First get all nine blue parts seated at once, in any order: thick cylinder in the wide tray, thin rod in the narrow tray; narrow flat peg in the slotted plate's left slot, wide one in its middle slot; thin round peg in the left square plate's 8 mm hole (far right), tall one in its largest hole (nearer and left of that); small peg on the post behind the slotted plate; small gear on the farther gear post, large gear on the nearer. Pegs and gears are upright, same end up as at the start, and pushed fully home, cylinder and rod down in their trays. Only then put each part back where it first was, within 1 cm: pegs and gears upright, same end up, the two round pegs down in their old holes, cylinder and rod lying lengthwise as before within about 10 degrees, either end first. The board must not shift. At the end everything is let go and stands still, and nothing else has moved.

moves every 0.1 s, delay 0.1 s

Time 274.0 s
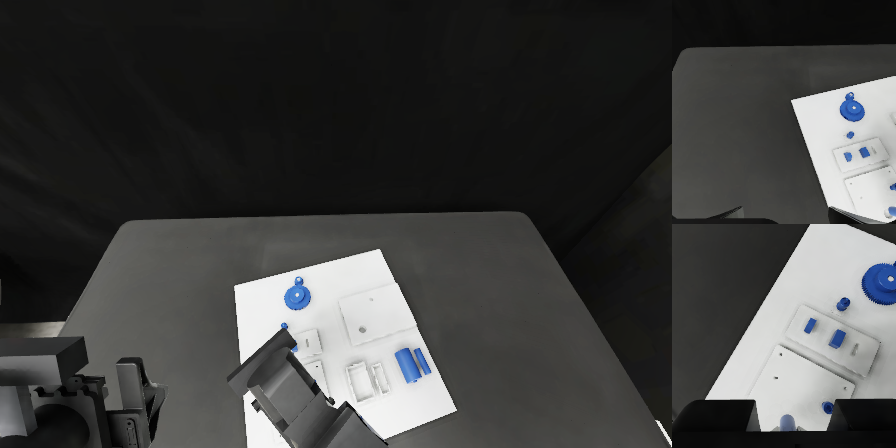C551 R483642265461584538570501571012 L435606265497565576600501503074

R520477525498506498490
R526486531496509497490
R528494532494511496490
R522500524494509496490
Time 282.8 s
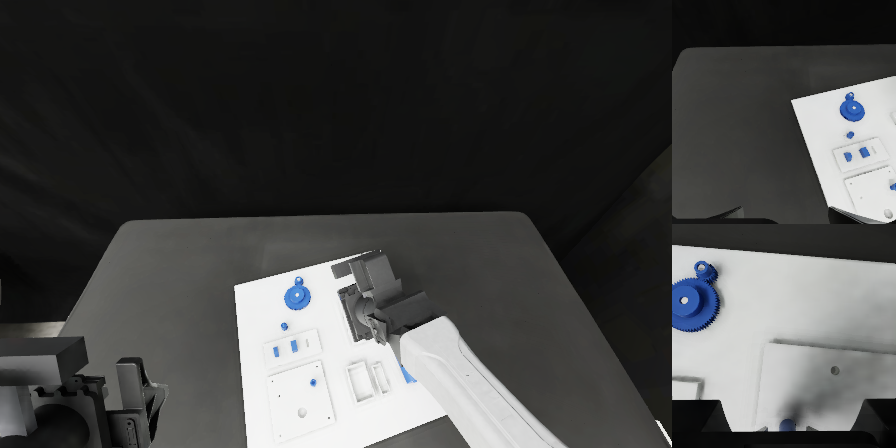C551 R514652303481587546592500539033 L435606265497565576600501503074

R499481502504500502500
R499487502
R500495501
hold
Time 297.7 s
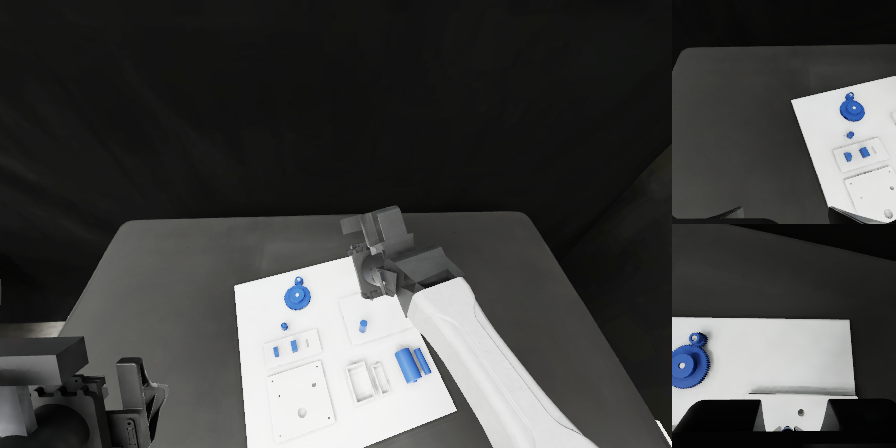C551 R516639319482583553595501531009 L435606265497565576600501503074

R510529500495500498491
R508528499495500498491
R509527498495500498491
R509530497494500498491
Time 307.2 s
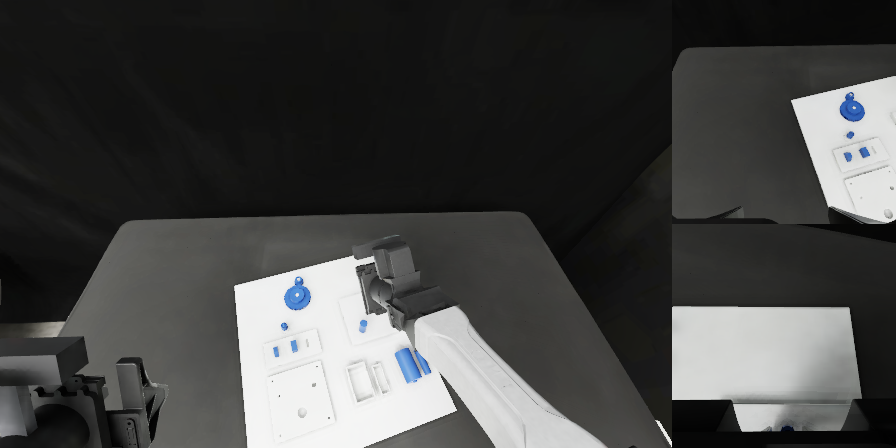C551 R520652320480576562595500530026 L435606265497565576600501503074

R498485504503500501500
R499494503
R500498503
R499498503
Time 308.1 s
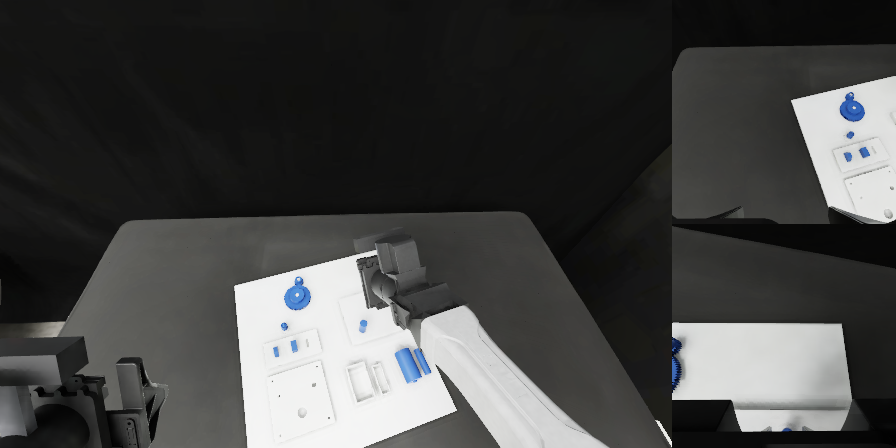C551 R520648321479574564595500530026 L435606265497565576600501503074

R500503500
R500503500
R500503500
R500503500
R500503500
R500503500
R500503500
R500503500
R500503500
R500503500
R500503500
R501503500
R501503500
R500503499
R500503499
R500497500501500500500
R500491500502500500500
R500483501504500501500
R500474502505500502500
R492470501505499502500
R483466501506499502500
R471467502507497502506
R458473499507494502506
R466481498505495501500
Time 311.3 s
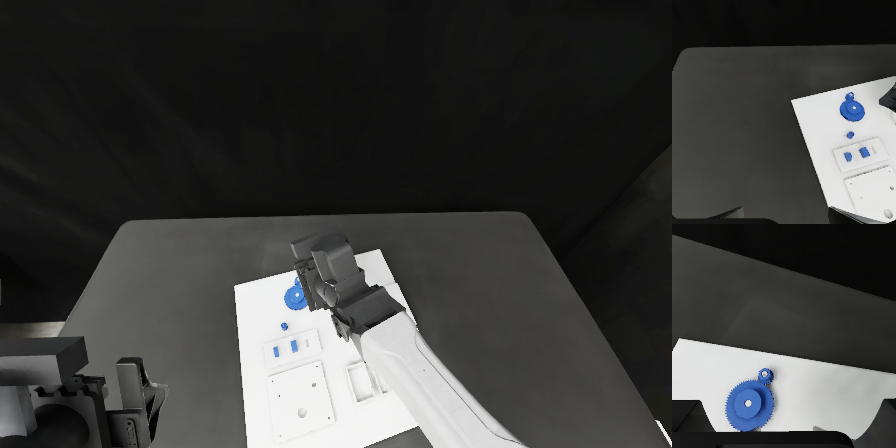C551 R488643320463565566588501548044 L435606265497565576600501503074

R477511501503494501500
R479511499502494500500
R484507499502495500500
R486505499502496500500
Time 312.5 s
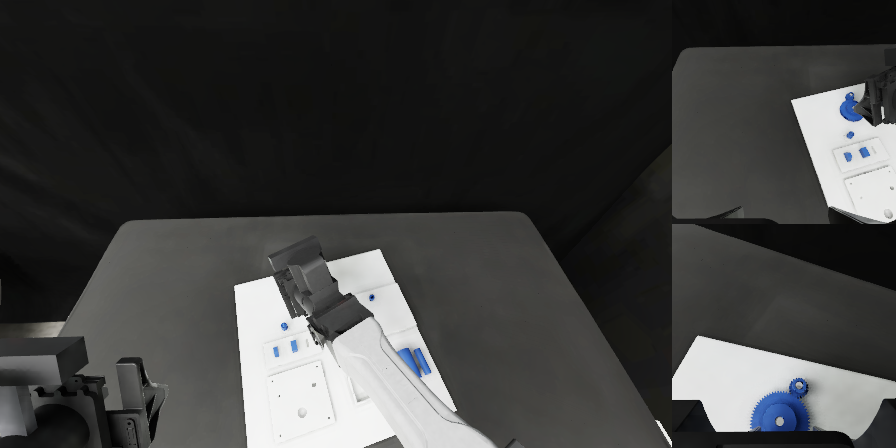C551 R479651320459564565585501553044 L435606265497565576600501503074

R495500501
R496500500
R496500500
R496500500
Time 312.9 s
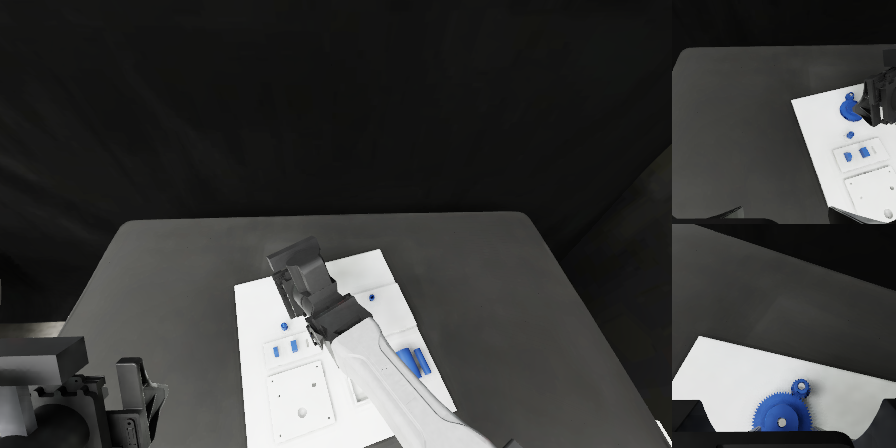C551 R479650320459564565585501553044 L435606265497565576600501503074

R497501499
R498501500
hold
hold
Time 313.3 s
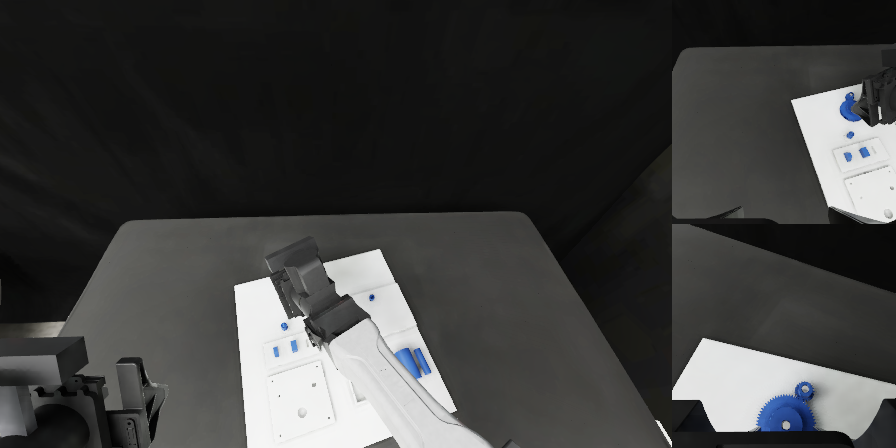C551 R478651320458563565585501553044 L435606265497565576600501503074

hold
hold
hold
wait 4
R496495507503500501500
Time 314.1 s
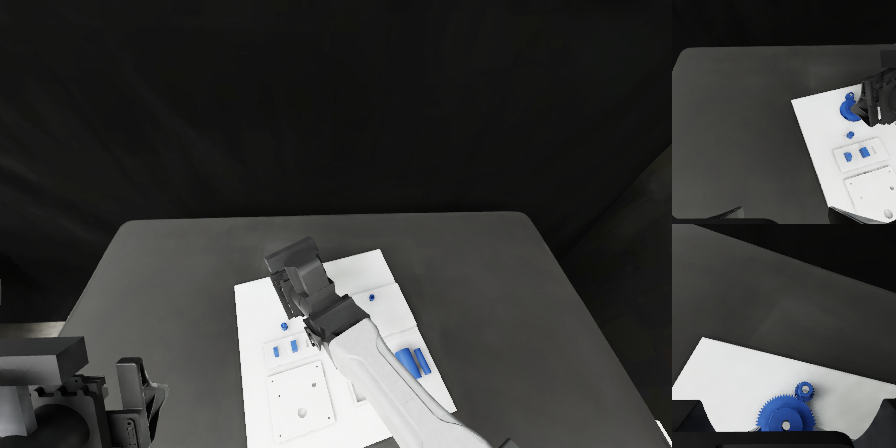C551 R478651320458563565584501554044 L435606265497565576600501503074

R492491513505500503500
R492492512504500502500
R496502506
R498511502
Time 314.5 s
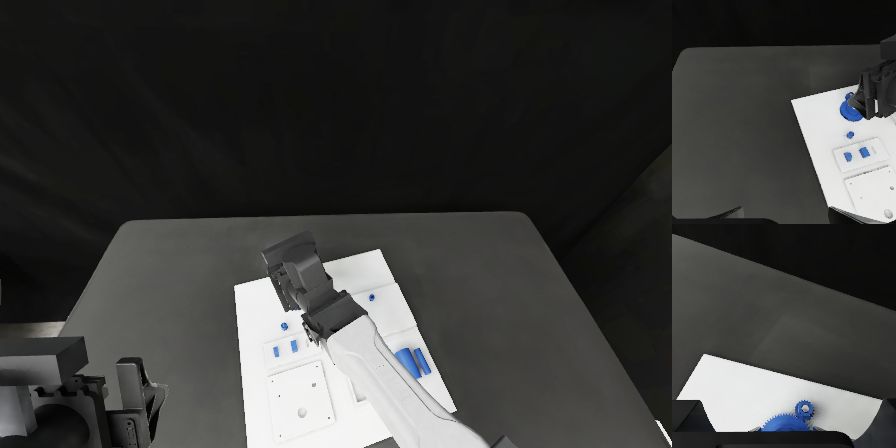C551 R475647324456559568584500554044 L435606265497565576600501503074

R501517498
R502518495497500498500
R504517493496500498500
R505519491495500497500
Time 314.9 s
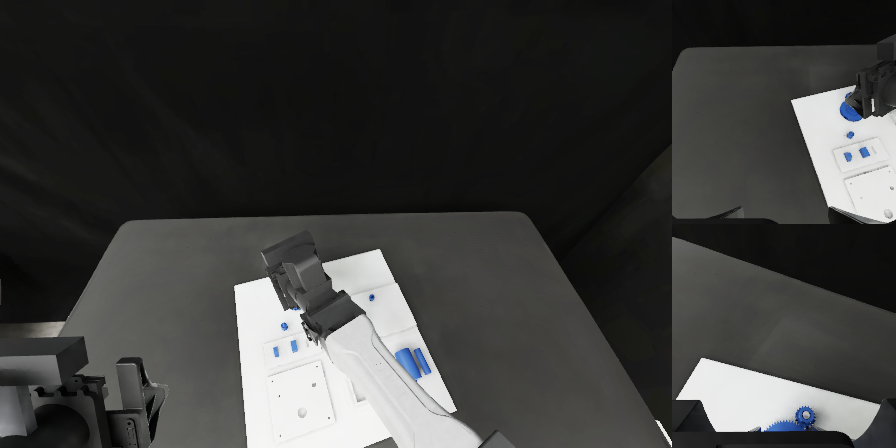C551 R475649325456558569584500554044 L435606265497565576600501503074

R506522490495500497500
R506525489494500497500
R507526488494500496500
R507524489494500497500
R506523490495500497500
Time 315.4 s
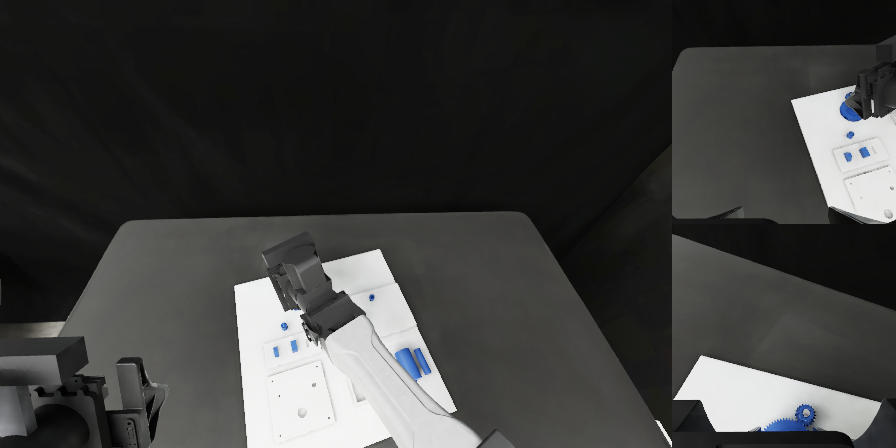C551 R475650325456559568584500554044 L435606265497565576600501503074

R506521490495500497500
R506521491495500497500
R506521491495500497500
R505516492496500497500
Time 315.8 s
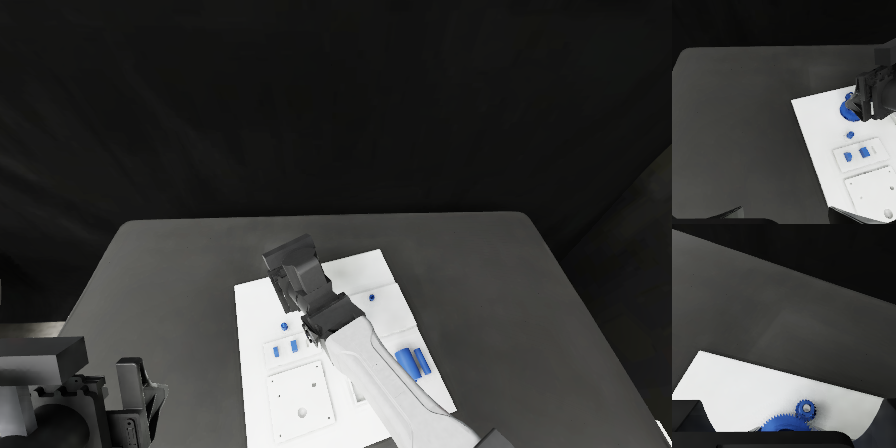C551 R476653323457561567584500554044 L435606265497565576600501503074

R503510495497500498500
R502505497
R501502498
hold
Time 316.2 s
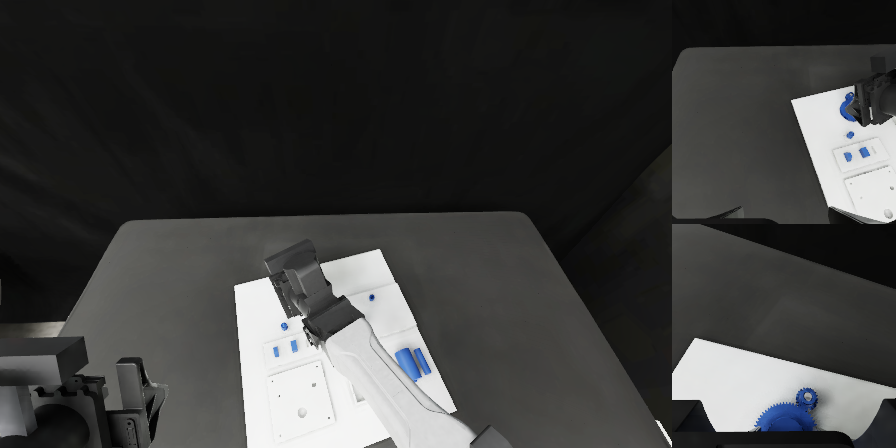C551 R476655322458562566584500554044 L435606265497565576600501503074

hold
hold
hold
hold
R500499500500500500460
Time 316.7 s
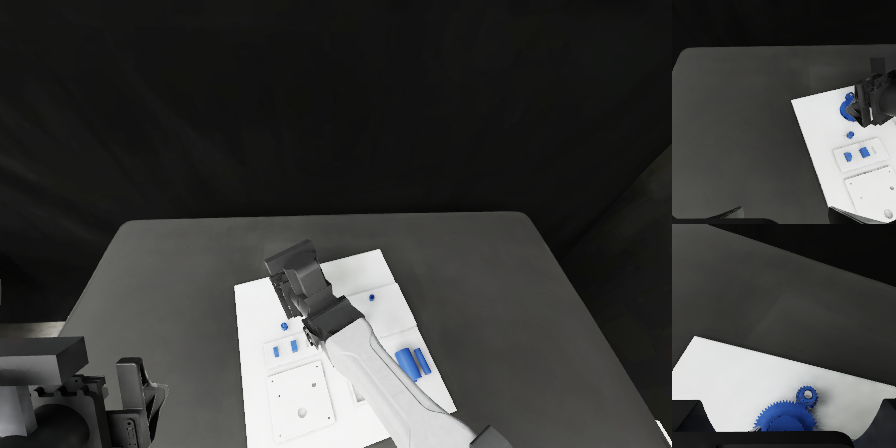C551 R477655322458563565584500554044 L435606265497565576600501503074

R500500500500500500460
R500499500501500500470
R500499501500500500471
R500500501500500500471
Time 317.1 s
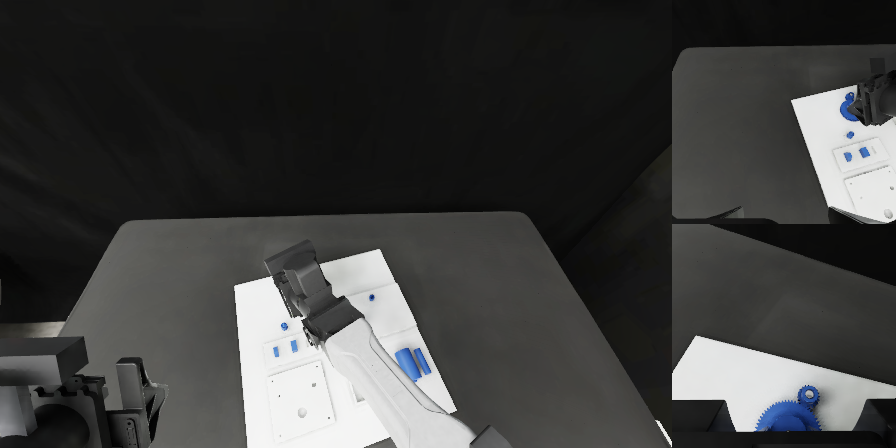C551 R476655322458563565584501554030 L435606265497565576600501503074

R500499501500500500471
R500493501501500501490
R499487502502500502490
R499481502503500502490
R499474503504500503490
R499467503505500503490
R498461504506500504490
R498461504506500504490
R498462504506500504490
R498462504506500504490
R498462504506500504490
R498462503506500504490
R498462504506500504490
R498464504506500504490
R498472504505501503490
R499482503504501502490
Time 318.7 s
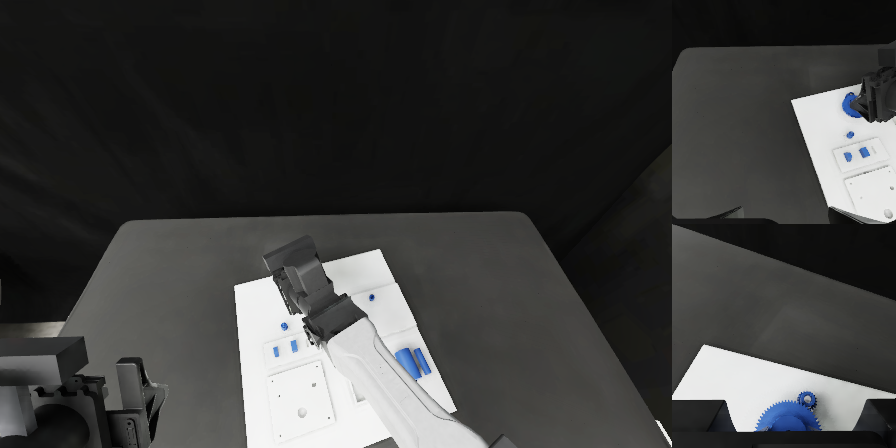C551 R476647322456559567584501554030 L435606265497565576600501503074

R499495502
R500504501
R501508500
R501507499
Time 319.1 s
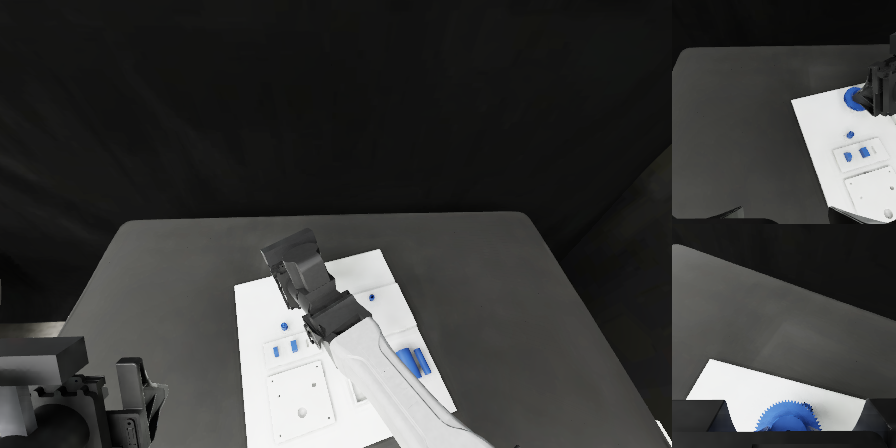C551 R476644323455557569584500554030 L435606265497565576600501503074

R500507499
R500507499
R500506499
R499506499
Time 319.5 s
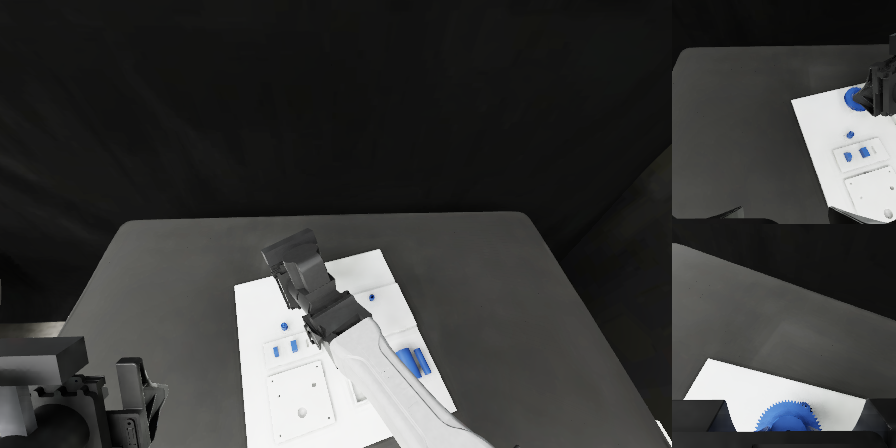C551 R476644323456557569584500554030 L435606265497565576600501503074

R499506499
R499505499
R499505499
R500505500
R500505500
R500505500
R500505500
R500505500
R506498504
R512492507
R523489515498503500490
R532484523499505500490
R540480533501508501490
R542482535502510502490
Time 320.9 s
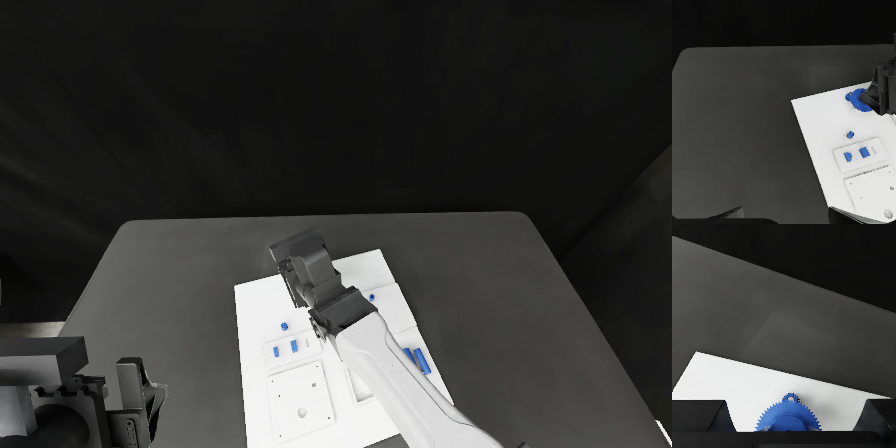C551 R484644326461561569587500549030 L435606265497565576600501503074

R536488529501509501490
R534494526499509500490
R534496526499510500490
R527494522500508501490
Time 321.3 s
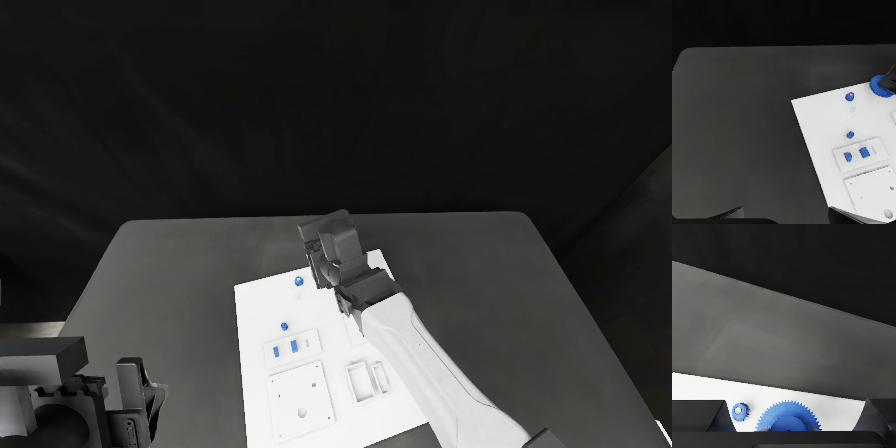C551 R494643334467562571591500542030 L435606265497565576600501503074

R529497522501509501490
R530501522501508501490
R523501518501507501490
R522506517501505501490
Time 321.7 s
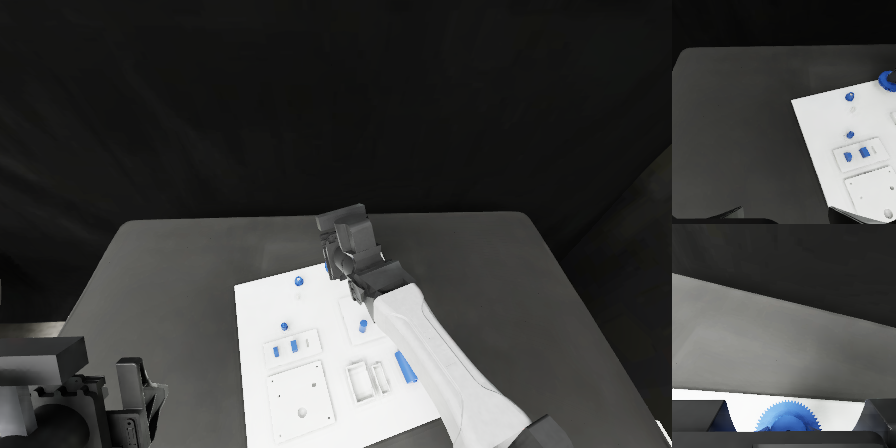C551 R502646339473563573594500535030 L435606265497565576600501503074

R519506515502503501490
R516505515502502501490
R515506512
R512507509
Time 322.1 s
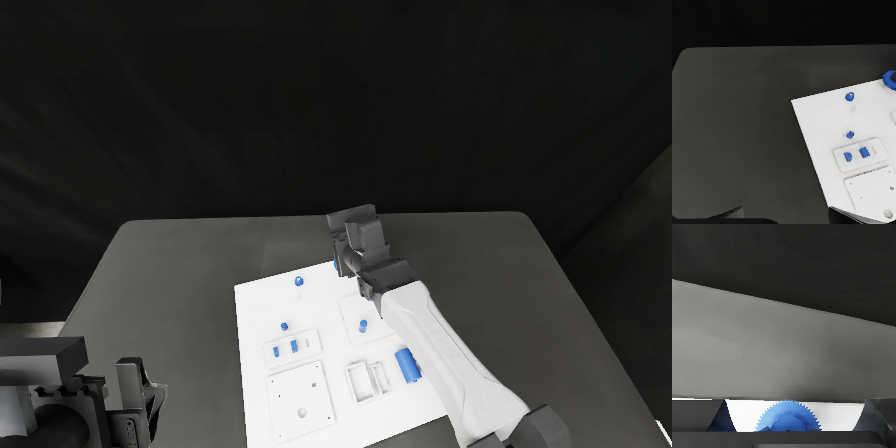C551 R506649341475562574595500532030 L435606265497565576600501503074

R509506509
R508503509
R508502508
R509505508
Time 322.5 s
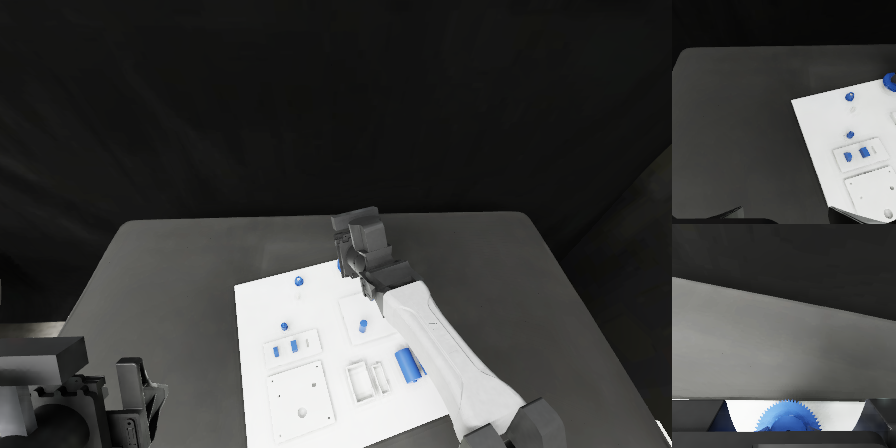C551 R508651343476562575595500531030 L435606265497565576600501503074

R509508506
R509512505
R508511503
R507509502
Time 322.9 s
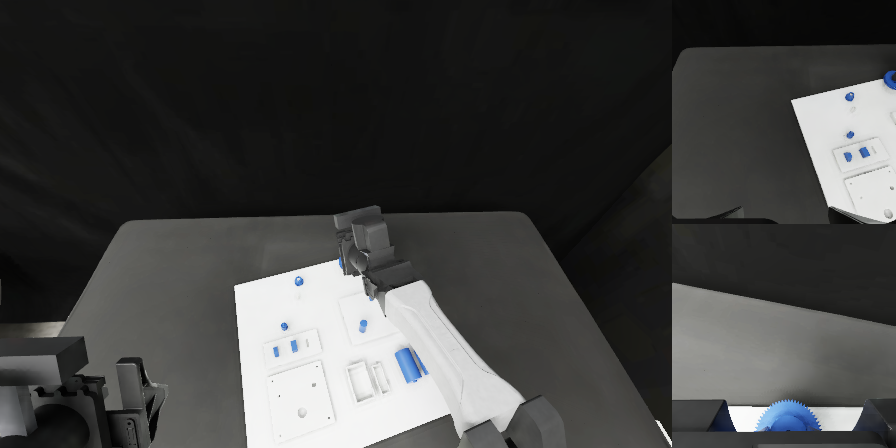C551 R509651344476561576595500530030 L435606265497565576600501503074

R506508501
R505508501
R505507501
R505507501
R505506501
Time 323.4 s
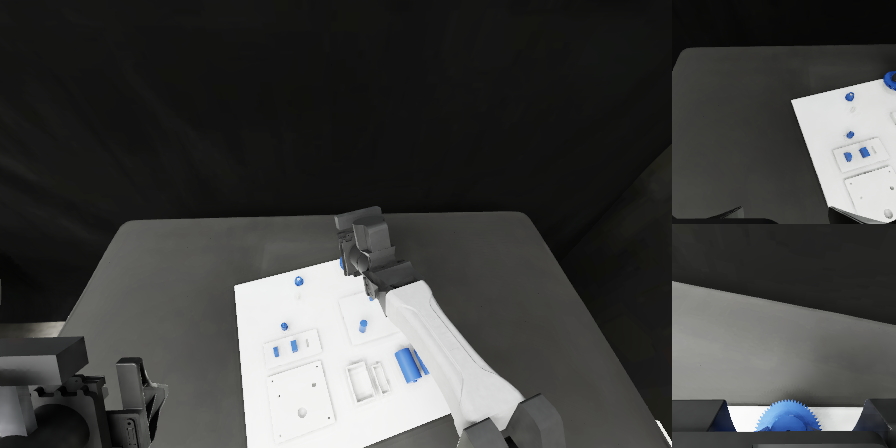C551 R509653344476561575595500531030 L435606265497565576600501503074

R503503501
hold
R499498500
R498499500
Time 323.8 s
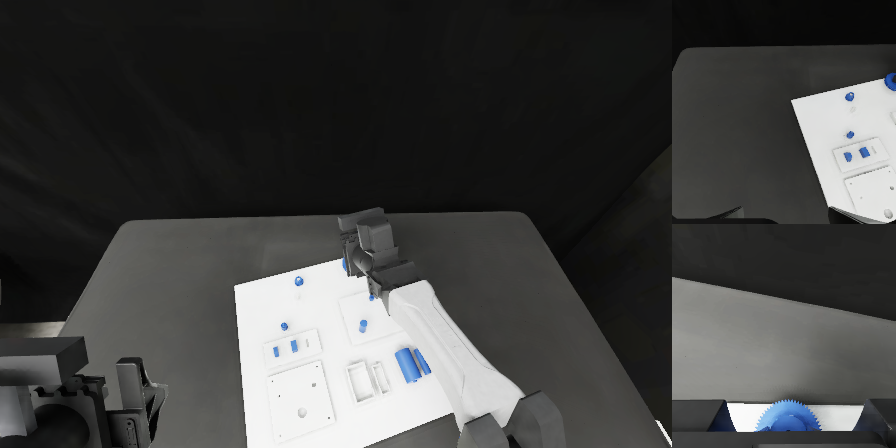C551 R511654345475562574595500531030 L435606265497565576600501503074

R499498500
R499498500
hold
R499498500
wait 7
R500501500
R500503500
R500504500500501500505
R501505500
R501506500499501500508
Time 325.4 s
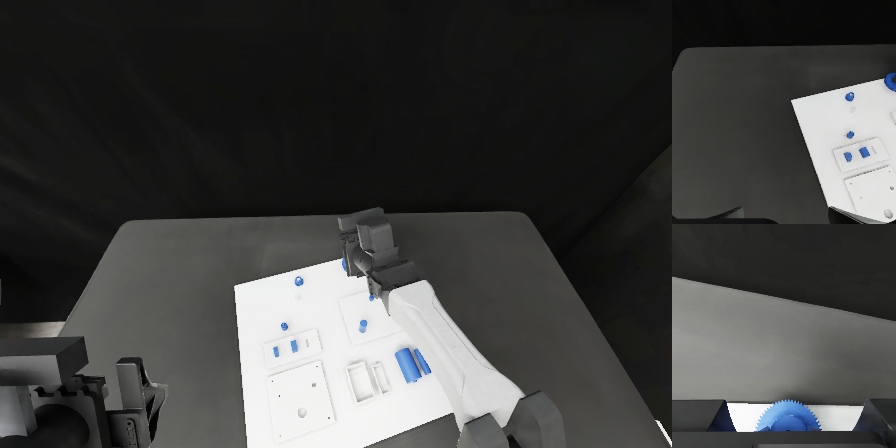C551 R511654345475562574595500532030 L435606265497565576600501503074

R501506500
R501506500
R501506500
R501505500499501500517
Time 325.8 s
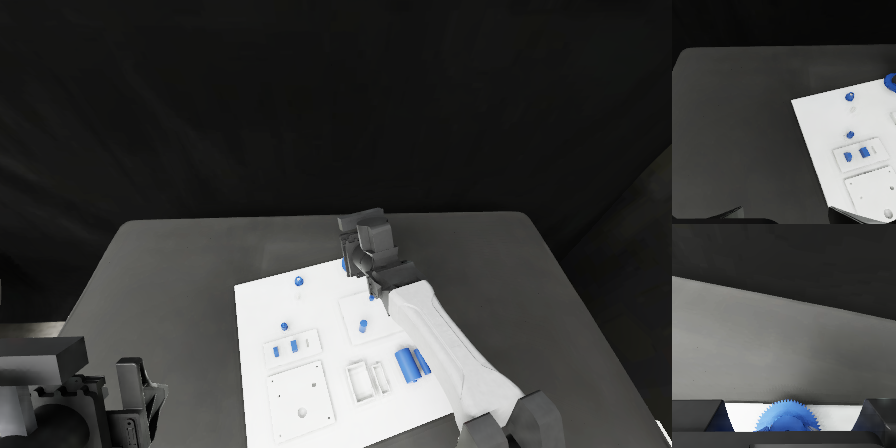C551 R511654345475562574595500532031 L435606265497565576600501503074

R500504500499501500517
R500504500500501500510
hold
hold
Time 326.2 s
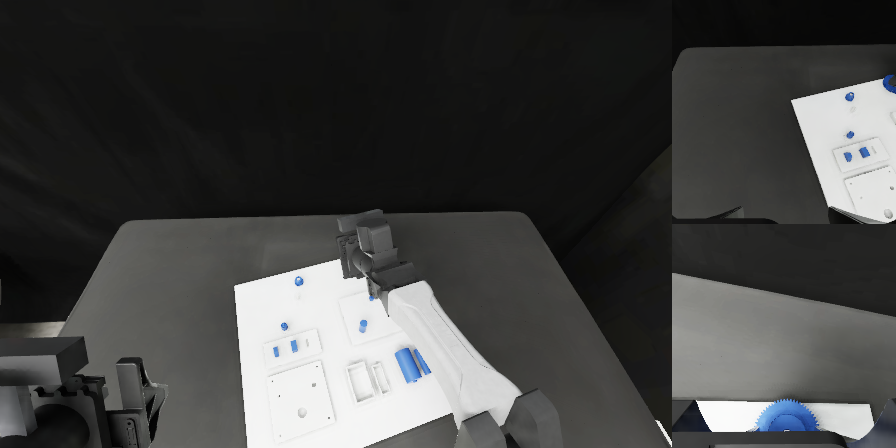C551 R511655345475563574595500532047 L435606265497565576600501503074

hold
hold
hold
hold
R501501499
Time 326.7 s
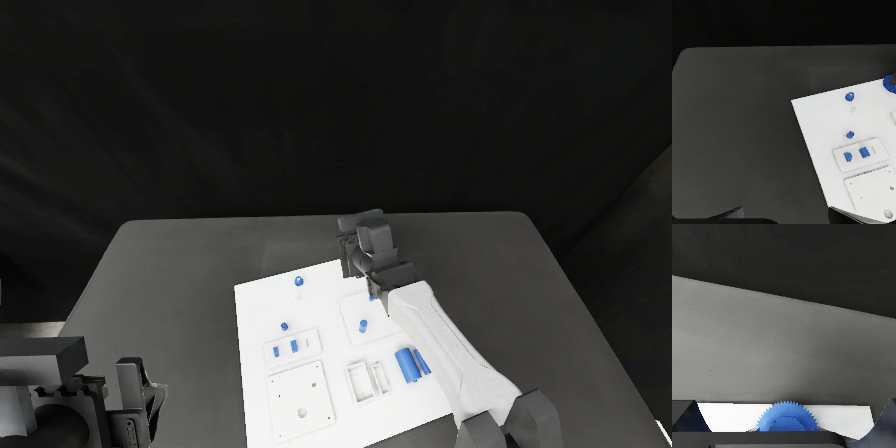C551 R510655345475562574595501531047 L435606265497565576600501503074

R501501498
R501501498
hold
R501497500
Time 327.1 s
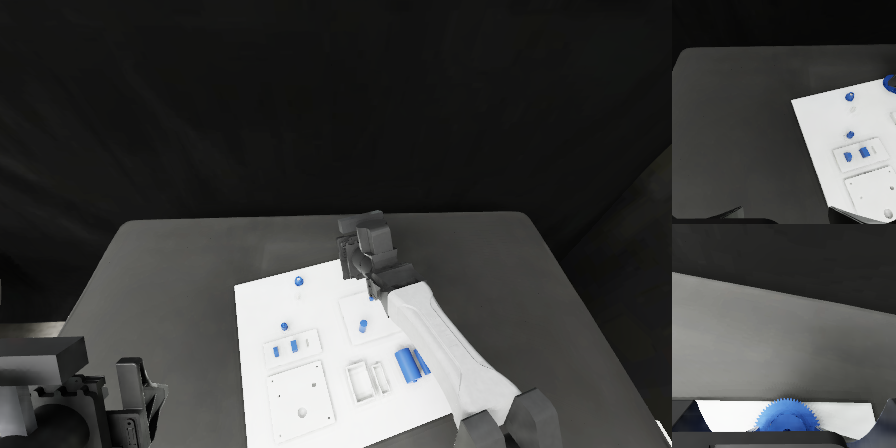C551 R511656345475563574595501531047 L435606265497565576600501503074

R501497500
R501497500
R500497500
R500497500
R500497500
R500497500
R500497500
R500497500
R501497500
R501497500
R500497500
R500497500
R500497500
R500497500
R500497500
R500497500
R500497500
R500497500
R500490501
R500483502502500501500
R498472504505499502500
R497462506507499503500
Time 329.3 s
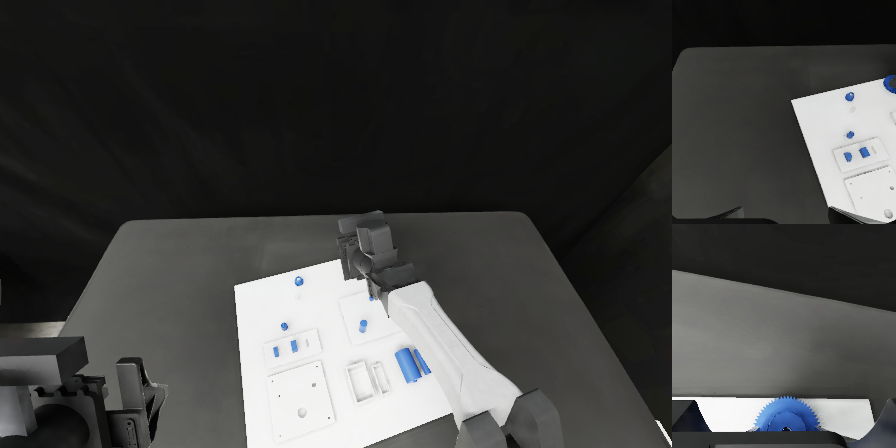C551 R511656344476564573595500531047 L435606265497565576600501503074

R497453506509499503500
R496450506509499503500
R491455498507499503500
R486461490505498502500
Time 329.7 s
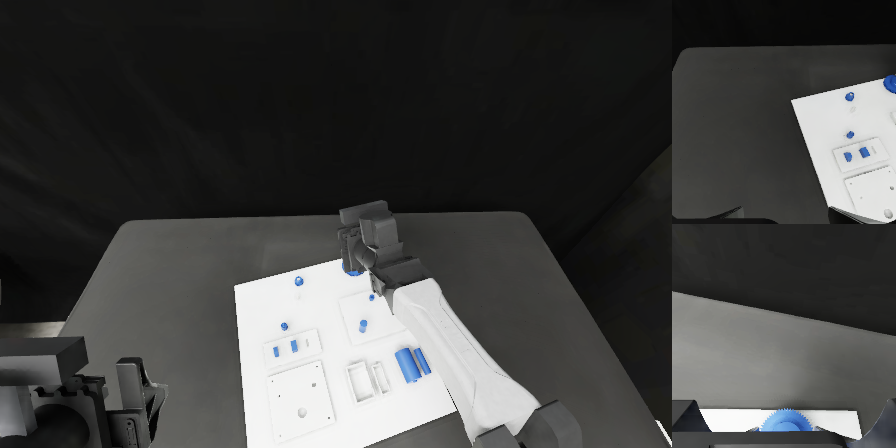C551 R511644345475558578595500531047 L435606265497565576600501503074

R480472480502497500500
R470479471499494499500
R471487473498494499500
R470491473497493499492
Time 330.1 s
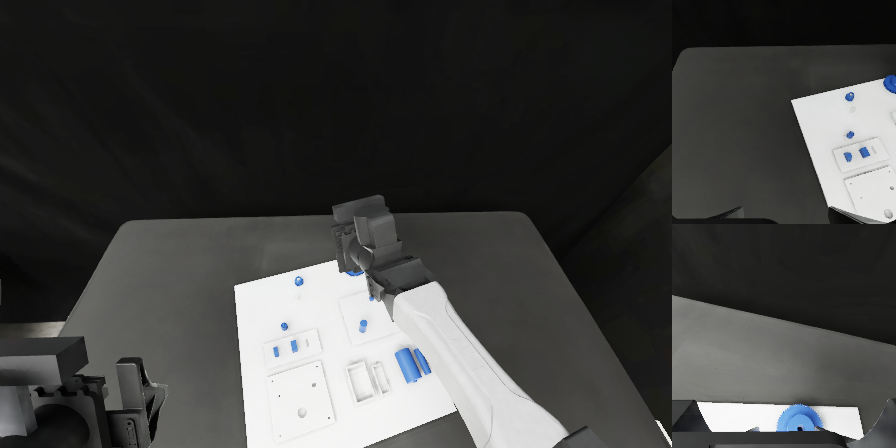C551 R504637337472558576594499535047 L435606265497565576600501503074

R473493472496492498492
R473493469495491498500
R469490468496490498500
R466488467496488498494
